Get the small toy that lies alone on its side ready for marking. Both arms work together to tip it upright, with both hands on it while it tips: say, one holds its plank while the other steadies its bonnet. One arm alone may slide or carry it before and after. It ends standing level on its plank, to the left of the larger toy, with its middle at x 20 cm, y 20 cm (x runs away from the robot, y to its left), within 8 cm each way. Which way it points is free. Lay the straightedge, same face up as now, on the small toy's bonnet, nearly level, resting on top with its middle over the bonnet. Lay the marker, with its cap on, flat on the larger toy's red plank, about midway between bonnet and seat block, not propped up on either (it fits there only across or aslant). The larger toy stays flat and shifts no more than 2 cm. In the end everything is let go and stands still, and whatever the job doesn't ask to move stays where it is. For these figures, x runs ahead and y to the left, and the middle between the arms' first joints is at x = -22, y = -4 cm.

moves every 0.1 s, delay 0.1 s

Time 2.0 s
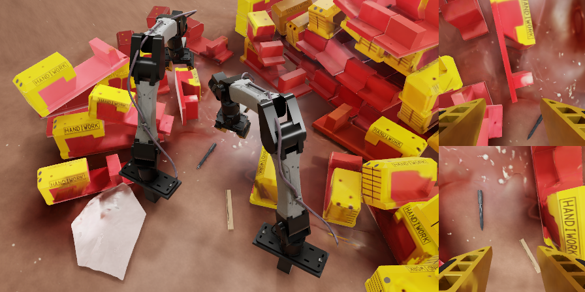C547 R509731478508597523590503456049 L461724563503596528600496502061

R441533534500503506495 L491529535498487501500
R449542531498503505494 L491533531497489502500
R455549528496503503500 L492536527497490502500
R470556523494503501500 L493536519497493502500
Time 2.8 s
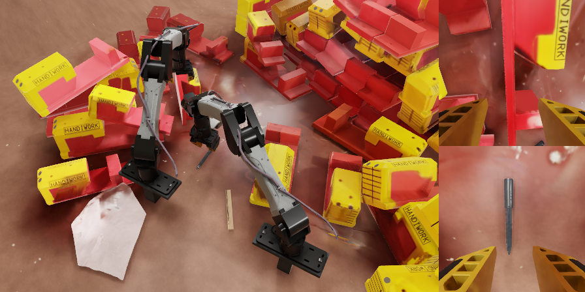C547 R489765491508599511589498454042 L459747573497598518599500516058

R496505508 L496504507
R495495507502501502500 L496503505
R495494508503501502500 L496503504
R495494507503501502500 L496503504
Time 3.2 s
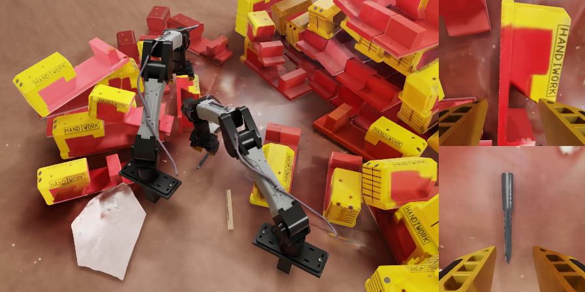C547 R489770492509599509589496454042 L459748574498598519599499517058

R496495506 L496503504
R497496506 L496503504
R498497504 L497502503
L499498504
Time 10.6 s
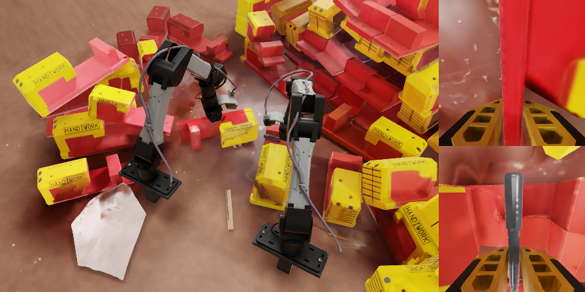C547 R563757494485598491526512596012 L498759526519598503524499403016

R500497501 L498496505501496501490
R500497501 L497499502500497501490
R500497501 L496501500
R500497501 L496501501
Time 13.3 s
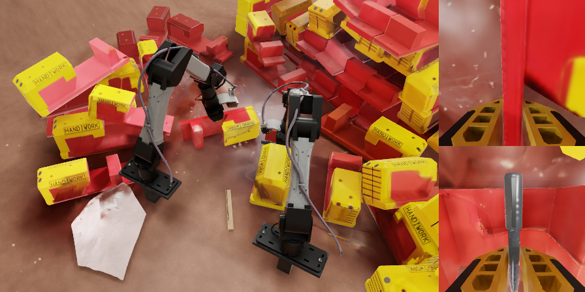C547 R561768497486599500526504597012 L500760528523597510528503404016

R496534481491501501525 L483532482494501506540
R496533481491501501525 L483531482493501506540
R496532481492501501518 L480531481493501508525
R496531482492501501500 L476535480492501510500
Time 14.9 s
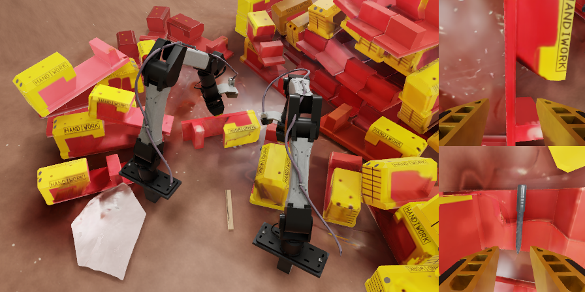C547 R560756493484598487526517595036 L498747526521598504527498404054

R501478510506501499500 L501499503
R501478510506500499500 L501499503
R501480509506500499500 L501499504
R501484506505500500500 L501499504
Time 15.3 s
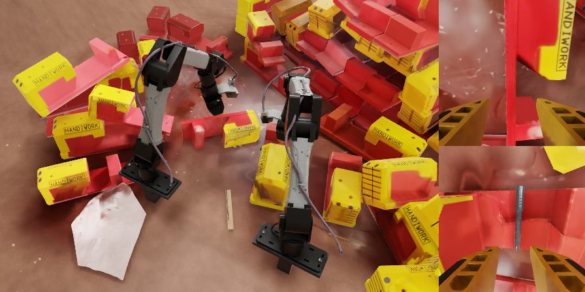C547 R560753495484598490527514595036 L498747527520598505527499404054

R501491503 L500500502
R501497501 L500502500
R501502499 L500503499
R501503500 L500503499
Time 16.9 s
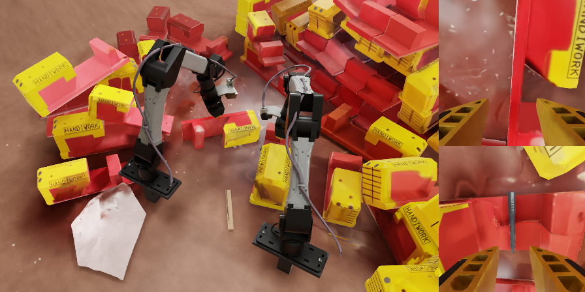C547 R557752498482598500536506593033 L497749527524595518539508408054

R465491498506524507500 L485490486516472491505
R465493497506526508494 L483494485515471491500
R467495495505528509500 L481498485514470492500
R467496494504529509495 L479498486514469491500
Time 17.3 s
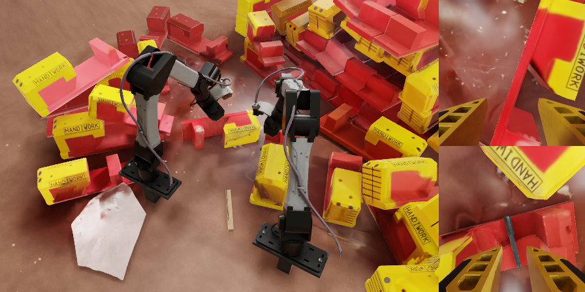C547 R547750500478596518555497584025 L495747524528586542562517424058

R468497495504529509500 L478498487515468491500
R468497495504529509494 L477497488516468491505
R470498495503529509495 L476497489516467491505
R472499495503529509494 L474497490517467491500
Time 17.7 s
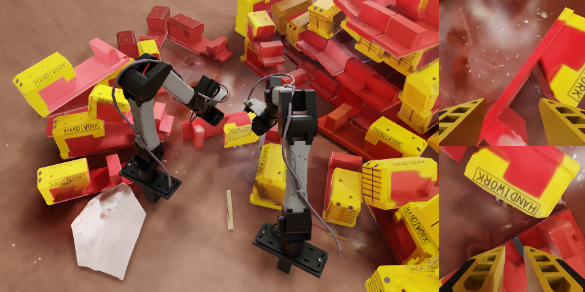C547 R536749501475591533574496567019 L493747520522575563582520447063

R474499496504530508500 L473496490518466490500
R477506496504530507495 L472495490518466490500
R480511497504529506500 L471495491519466490500
R489525497502525504500 L469497491519465490505
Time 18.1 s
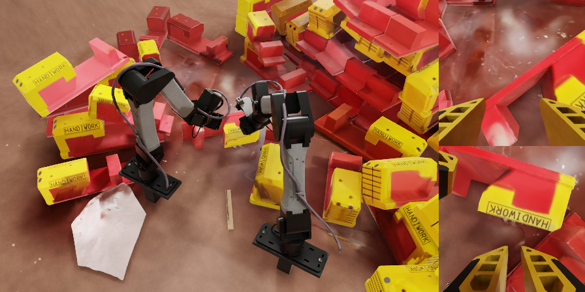C547 R525749502476585547588498548012 L490745518511559580596515475063

R498535497500521503500 L466501489518465491505
R506542498498516501500 L466501489519465491500
R510553495495511499500 L468498489521466490500
R510557491493507497500 L472506492519472492500
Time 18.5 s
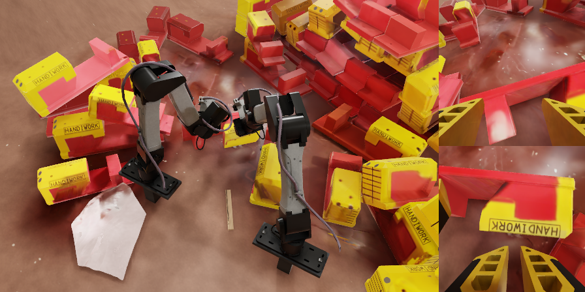C547 R523755505479580556594501535012 L485748514490547588599509507067

R510553490493505497500 L478513496516478492500
R509538491495504497500 L486507500512486494500
R508526491495504497500 L491498500509491496500
R508519492496504497500 L495491501507495497500
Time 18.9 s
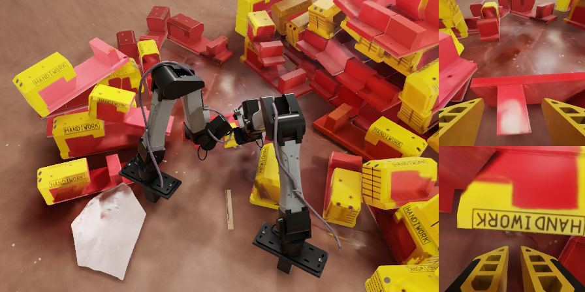C547 R523763504480582554594501534012 L480753513478540589597503523067

R508518493496504497500 L496492501506497499500
R507518492496503497500 L496494500504498500500
R507518492496503497500 L495496499503498501500
R506515493497503498500 L495497498502498502500
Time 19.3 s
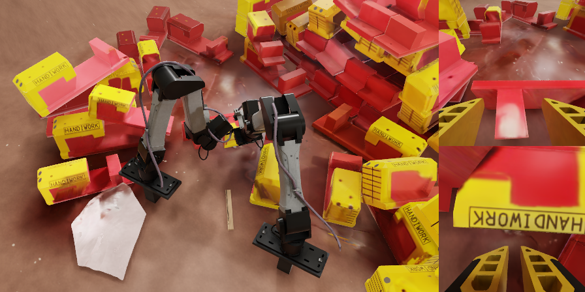C547 R524765504481583553595500532012 L480752514477537590597500525067

R505511495498502499500 L496498498
R502505498 L497499499
hold
hold
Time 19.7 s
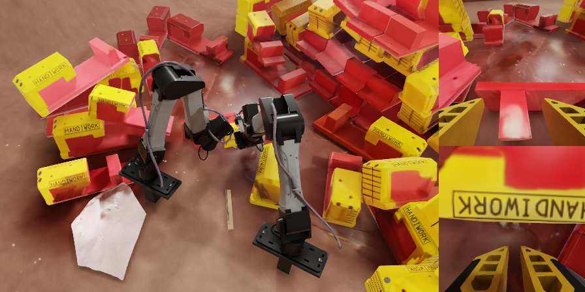C547 R525768502483584551595500531012 L479751513475535590597501526067

hold
R499499503 L500510500
R499498506 L500518500
R497496511 L498527499
R496493516 L498530499
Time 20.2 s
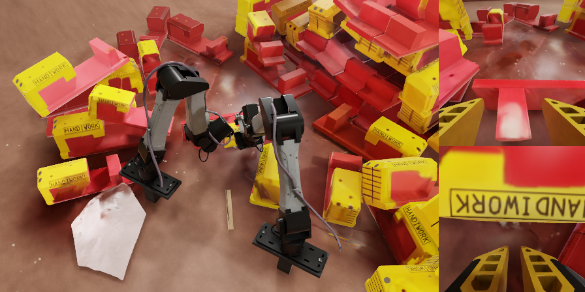C547 R525769502484585550595500531012 L480755513476535590596500526067

R495488521 L499527499
R495486523503499501500 L500524500
R495487521503499501500 L502514501500500499460
R494489519503499501500 L504506502500500499460
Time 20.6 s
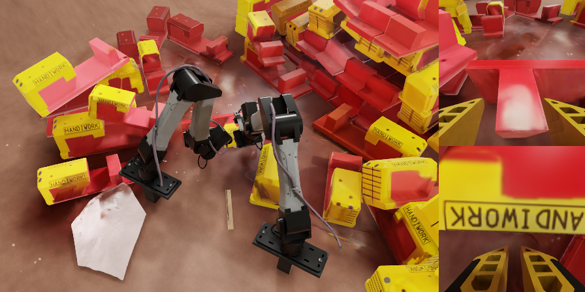C547 R524769506484585550595500531012 L478764513475536590596502526046

R494491518 L504502502500500499478
R494491518 L502501501500500499487
R495488517503499501500 L502500503498500498487
R495485516503499501500 L502499505496500497487
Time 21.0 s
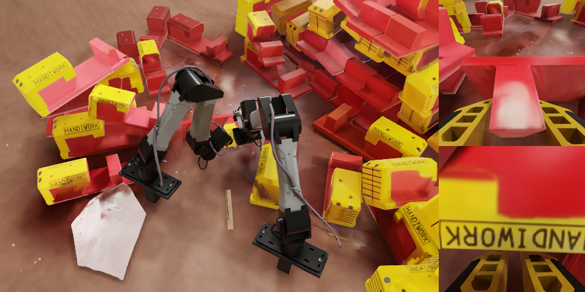C547 R524769508484585550595500531012 L479764513475536590597502526038

R495481517504499501500 L503498508492500496490
R494479519505499501500 L505497509489501494490
R494476522506499502500 L505495513488500492490
R493473524507499502500 L507493514487501492490
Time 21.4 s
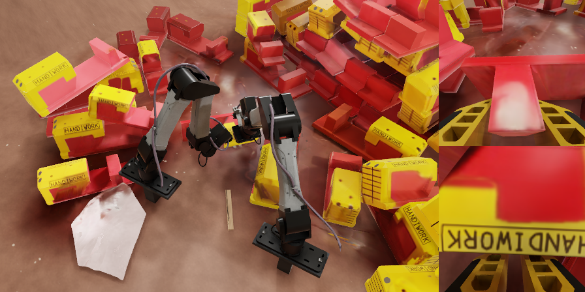C547 R523767510484585550595500531012 L478764514474544586596505527036

R492472526508500502500 L508492515487501491490
R492470528508500502500 L509492516487502491490
R492471530509500502500 L509492517487502490490
R492472531510500503500 L509493517486502490490
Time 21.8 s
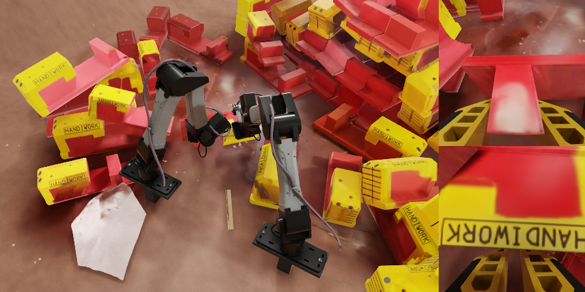C547 R523764513483584551595501530012 L477763517474557578596506528036

R491473531510500503500 L509493518485502489490
R491475531510500503500 L510493518485502489490
R491477532510500502500 L510494519484503489490
R490479532509500502500 L510495519484503488490
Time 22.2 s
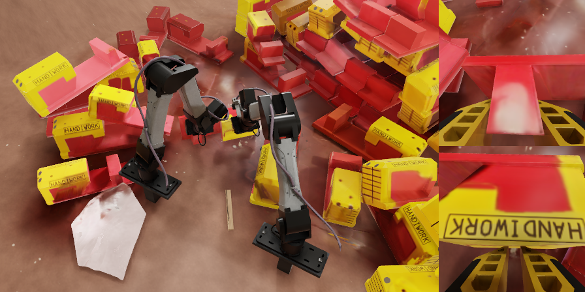C547 R522760518482581555595500530012 L476762521475570567595506529036

R490482532509500502500 L510496520483504488490
R489484531509500502500 L510497520482504487490
R500500500500500500500 L500500500500500500490
R500500500 L500500500500500500490
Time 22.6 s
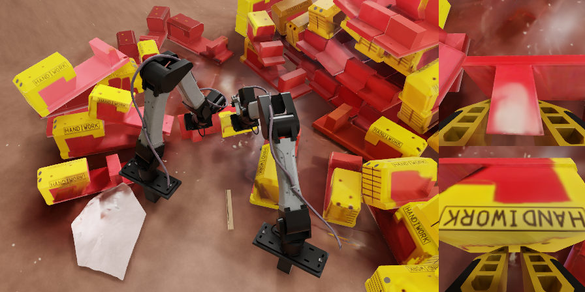C547 R521759522482579559596500529012 L474761525477579557595506530036

R501506492 L497501493503499503490
R500498499 L498501497
R499496500 L498500498
R496485509503499501500 L505499501498502497490
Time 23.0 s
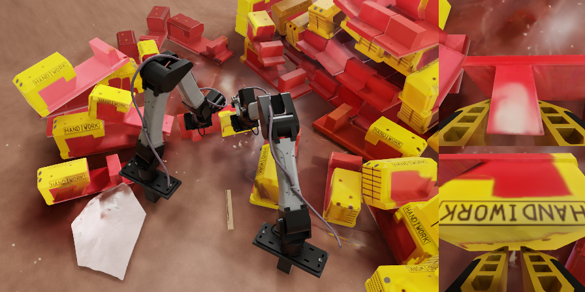C547 R521761520483581557596500529012 L475761524475576560595506531036

R492474518507499502500 L512497505497505493490
R490472524508499502500 L510498509491505491490
R489473529509499502500 L510498514484505489490
R488477531509499503500 L509498518479505488490
R487481532509499503500 L510500519478505487490
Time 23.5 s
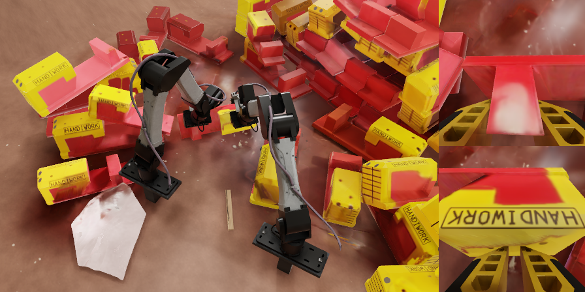C547 R521758524482578559596500529012 L474761526478582552595506531036

R487485533509500503500 L510502520477505487490
R487489533509500503500 L509504521477505486490
R487494532508500503500 L508506521477505486490
R487499530507500502500 L507508520477504486490
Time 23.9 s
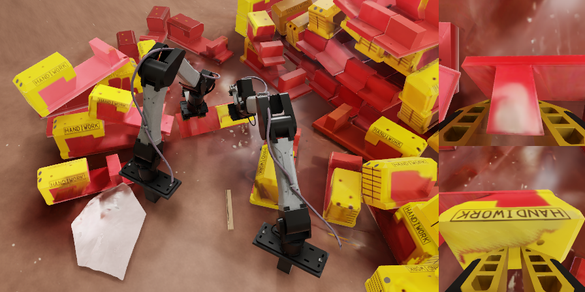C547 R518753534480572567596500529012 L472762532486596524595506531036

R488504528507500502500 L508510519477504487490
R488509526506500502500 L508511518477504487490
R489512523505500502500 L507513517478504487490
R490513521503500501500 L507514517478503488490
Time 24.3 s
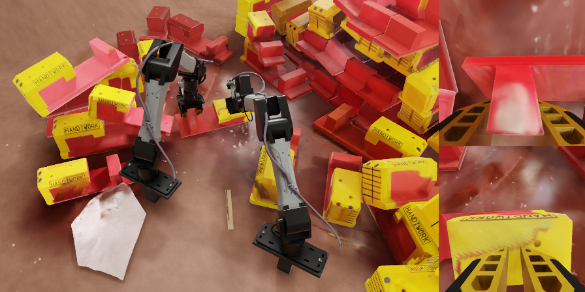C547 R515751543478564573596500528012 L470765538496600496595505530036

R491514518503500501500 L507515515479503488490
R492515517502500501500 L506516514481503489490
R492514514501500501500 L506515512484503490490
R493514513501500500500 L506515510486503491490
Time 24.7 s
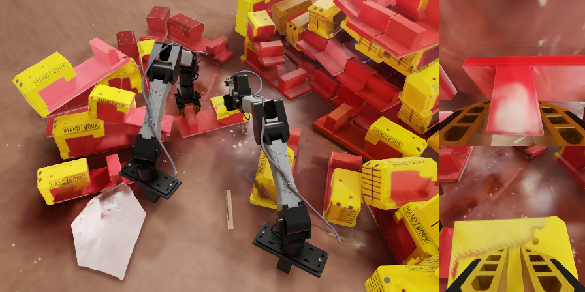C547 R513752550477560577596500528012 L469768542505595470595504529036

R494513509 L507513508490503493490
R495512506500500500500 L507511506493502494490
R496509502 L507509504497502496535
R497506500 L508507503499502497535
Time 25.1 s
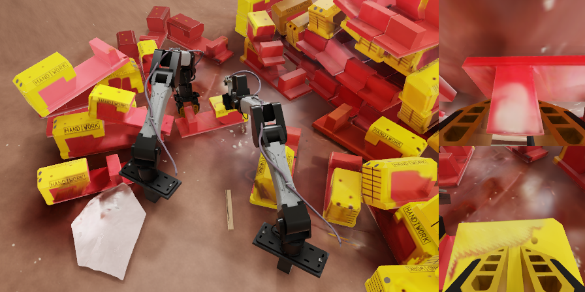C547 R513754553477558578596500528012 L468771543508592461596504529049

R497500500 L508504502500502497520
R497496500 L506501503500501496500
R498487495 L504491502503501497500
R499477490 L503482501505501499500
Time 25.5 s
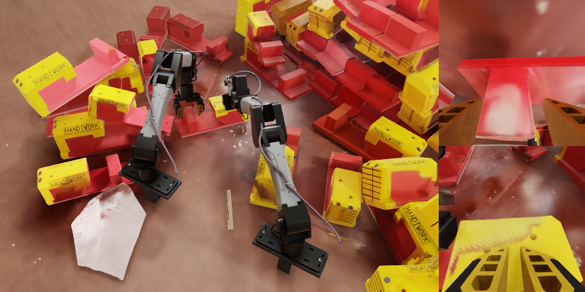C547 R513754553477559578596501528012 L470772544508592461596503527069

R503467476 L503468500508500500500
R505456466 L503450502512500501500
R506450464 L504439508515500501500
R505444468505499500500 L502439508515499502500
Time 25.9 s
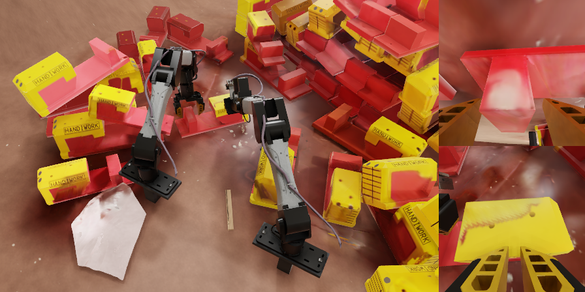C547 R515752541478564574596501527012 L470764543507594467597502526069

R502449483507499501500 L500460504510499502500
R499459495506499501500 L499478499505498502500
R498470501505499500500 L499490497
R498477500504499500500 L499492497
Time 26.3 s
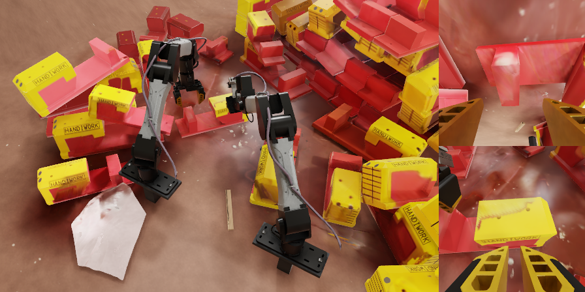C547 R516745537478562575596501527012 L470756545505596474597502526069

R498477500504499500500 L500491498
R498476501504499500500 L501491498
R498474503505499500500 L501490500
R498478503504499500500 L502490502503500499500
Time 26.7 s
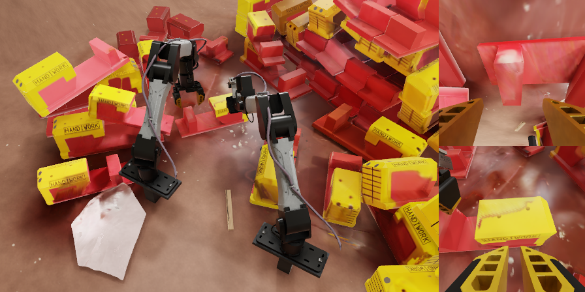C547 R516742537478561576596501527012 L470755544505596474596502527069

R498488501 L501493502
R498498500 L500498500
R498502500
R498503500 L500502499
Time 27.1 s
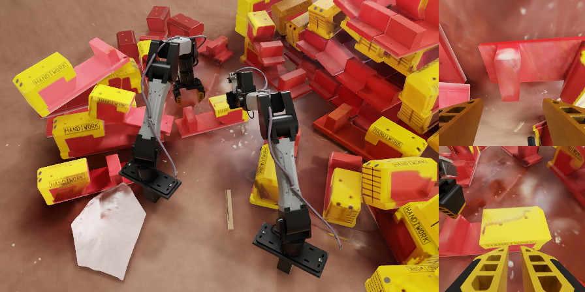C547 R516739537478559578596500528012 L470753544505597476596501527069

R499502500
R499502501
R500502501
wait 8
R508498491 L504500486501501501500
R516496480 L509499472503502502500
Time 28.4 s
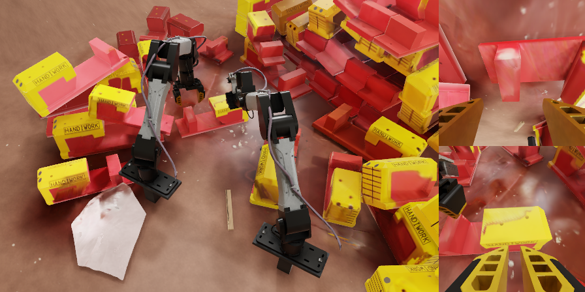C547 R516739537477559578596500528012 L470755544506597477596501527069

R530493463498499500514 L516492452505503503500
R538483452498498500514 L522485443509503505500
R547474449500498500517 L523483437510502506496
R548472447501497501510 L521487435510501507500
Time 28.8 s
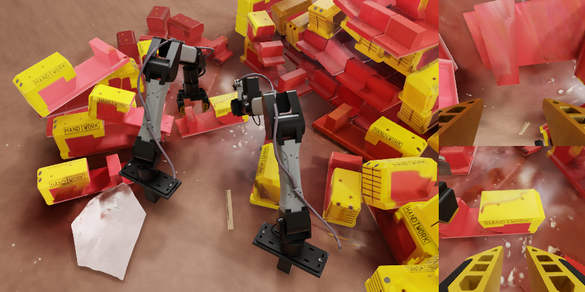C547 R525738523479563575596499528030 L478753524502599484598501518068

R545477444500496501515 L519491434509500507495
R542483442499495501511 L517492434509499507500
R541485441498494501515 L518492435510498507500
R540487439498494501510 L518492437511497507500
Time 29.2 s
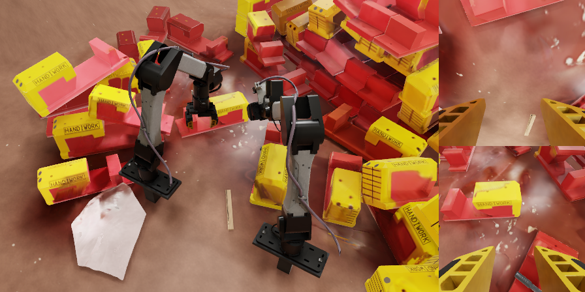C547 R541730506479563574596499528050 L486750500496600493599504510064

R539487439499494501515 L518493438512497507495
R537488440499493501511 L518494439512496507495
R535489440498493501515 L519494439513495507500
R534489441499492501510 L518493440513494506500
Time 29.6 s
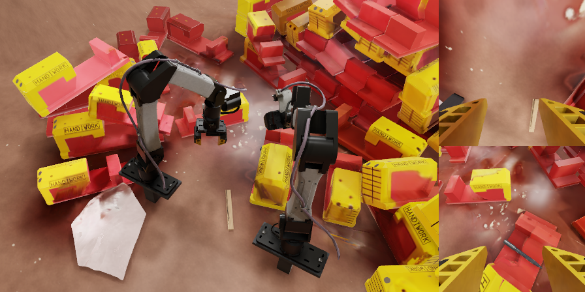C547 R557724488478566572596500529070 L494747476491600504600509502059

R527491450500492501510 L517493439513493506500
R520493458501492501506 L518493441514492505500
R506499473501492501500 L524492442515492503494
R498503483501494502500 L530493442515493502494
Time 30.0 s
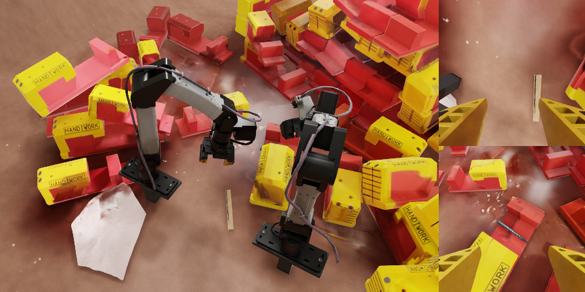C547 R567720476477567571595499531079 L498745454485598513599516498058

R493506490501495503500 L530503442514493500494
R494507490500497503500 L530514443513494497500
R495507490499498503500 L523537465509493491500
R496506491499498503500 L517555486505493487500
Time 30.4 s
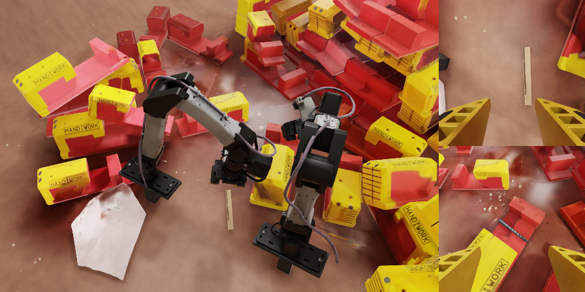C547 R566720474474566571594499535079 L508749430488596524599513497051

R497504493 L504556507504493489500
R497503495 L490553518505494496500
R498502497 L489533517504496500500
L492517513504497502500
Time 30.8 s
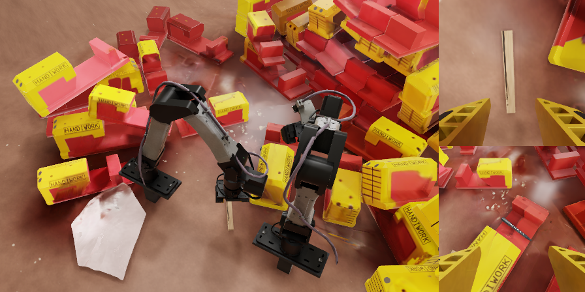C547 R566721473472566570593501536079 L510765430501598522600499501051

L495508510504497502500
L498507508504498502500
L497506508504498502500
L497506508504498502500
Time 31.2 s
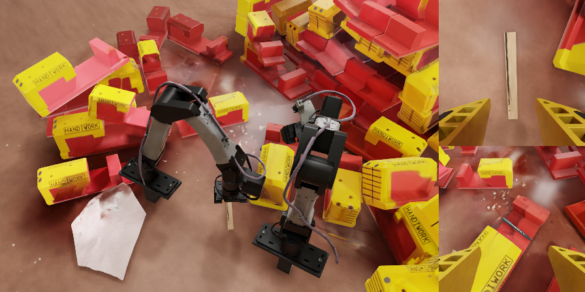C547 R566721473472566570593501536079 L510765431500597523600499501051

L498505507503498502500
L498504505
L500502503
hold
